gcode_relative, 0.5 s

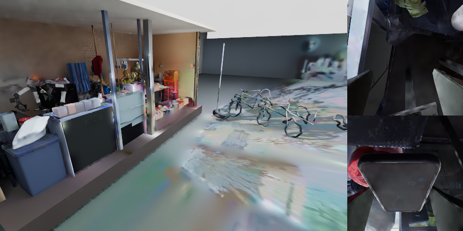R 227 -326 349, 1 12 -99, -92 39 4, 79. L 264 162 537, 64 -19 -75, -29 -96 0, 87. Camera 2800 2283 1245, -94 -4 -35, -4 100 0

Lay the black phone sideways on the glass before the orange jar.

T1 G91 G1 X36.0 Y106.4 Z29.3 A-0.2 B0.8 C27.0 S63.2
T2 G91 G1 X-3.0 Y-72.1 Z-34.6 A-3.3 B-10.3 C-11.4 S87.0
